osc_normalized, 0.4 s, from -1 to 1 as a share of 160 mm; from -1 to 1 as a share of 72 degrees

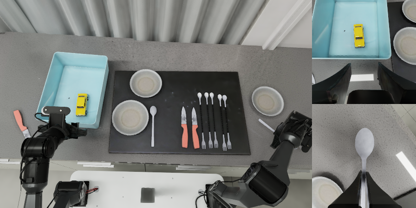R 233 -535 65, 6 -27 -96, -75 62 -22, 6. L 214 286 162, 54 -1 -84, -4 -100 -2, 45. Camera 0 -1 921, 38 -2 -93, 3 -100 3

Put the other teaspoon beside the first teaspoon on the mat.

[0.055, 0.687, 0.019, -0.007, 0.034, 0.411, 1.00, 0.129, 0.694, -0.064, 0.006, 0.081, 0.290, 0.08]
